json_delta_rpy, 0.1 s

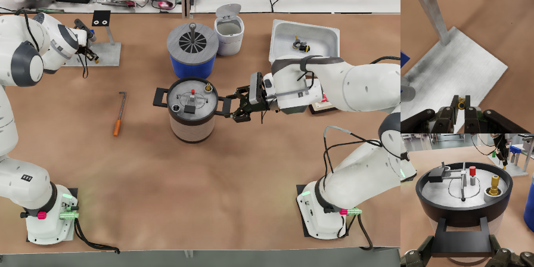R 321 -153 190, 14 84 -53, 99 -16 0, 77. L 674 431 53, 27 -31 -91, -76 -65 0, 13. Camera -288 -23 1250, 42 -2 -91, -2 -100 2

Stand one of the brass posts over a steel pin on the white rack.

{"right": {"grip": 0.43}, "left": {"position": {"x": 0.4, "y": 0.1, "z": 10.6}, "rotation": {"roll": 0.1, "pitch": -0.1, "yaw": 0.0}, "grip": 0.32}}
